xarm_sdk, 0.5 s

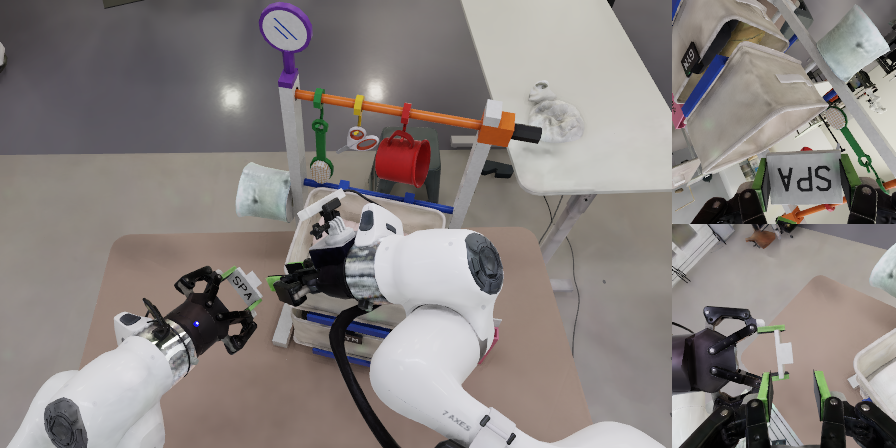R 374 69 519, 30 72 -62, 72 -60 -35, 42. L 386 143 458, 75 -44 -50, 65 62 44, 62. Camera 3 -10 1233, 55 0 -84, -1 -100 0
right.set_servo_cartesian([374.1, 68.6, 518.6, -150.4, -44.3, 28.5])
right.set_gripper_position(408)
left.set_servo_cartesian([385.7, 142.9, 458.3, 139.1, 48.2, 100.4])
left.set_gripper_position(605)

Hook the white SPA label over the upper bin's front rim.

right.set_servo_cartesian([365.2, 79.9, 518.0, -155.7, -44.2, 34.1])
right.set_gripper_position(411)
left.set_servo_cartesian([385.1, 142.8, 458.8, 139.4, 48.3, 100.4])
left.set_gripper_position(212)
